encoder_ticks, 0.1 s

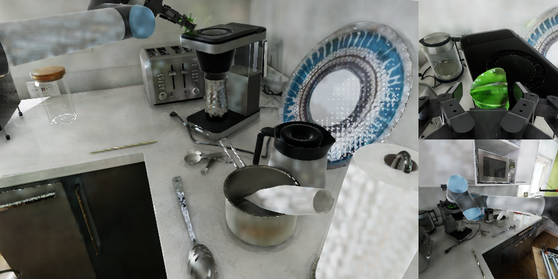R joints -144 -57 57 -146 -114 16, 679 540 367, 85 11 -52, 14 -99 0, 73. Camera 459 -420 534, 24 82 -52, 95 -30 -3
415,1401,2699,390,747,2225,73

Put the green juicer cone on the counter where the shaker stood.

412,1403,2699,384,750,2225,32
